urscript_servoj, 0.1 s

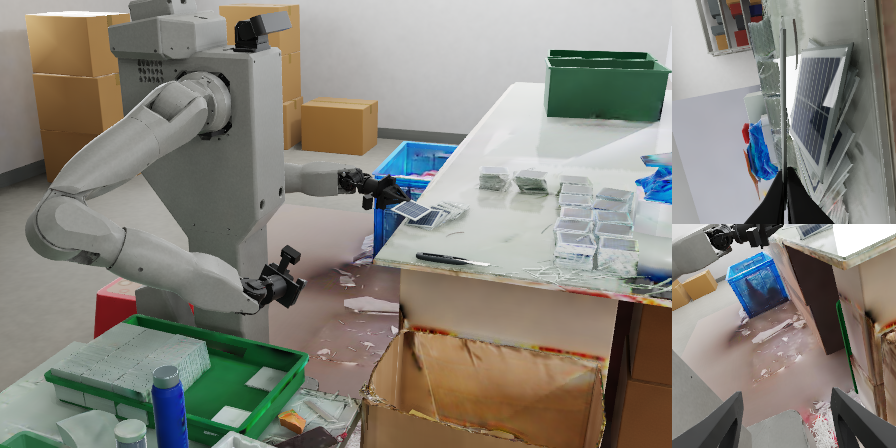R joints 26 -71 24 120 -53 9 42, 265 -153 9, 13 98 -18, 92 -18 -36, 53. L joints -38 17 29 -120 -69 -30 5, 406 415 57, 95 -26 -16, -12 18 -98, 2. Camera 912 -1659 753, -32 88 -34, 94 34 0
servoj([0.4579, -1.2361, 0.4202, 2.0918, -0.9209, 0.1519, 0.7269]) # right
rq_move(104) # right
servoj([-0.6596, 0.3005, 0.4988, -2.0906, -1.2022, -0.5256, 0.0834]) # left
rq_move(249) # left

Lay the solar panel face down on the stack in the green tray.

servoj([0.3550, -1.1300, 0.4419, 2.0664, -0.7986, 0.2423, 0.8110]) # right
rq_move(110) # right
servoj([-0.6699, 0.2933, 0.5173, -2.1006, -1.1959, -0.5412, 0.0497]) # left
rq_move(255) # left
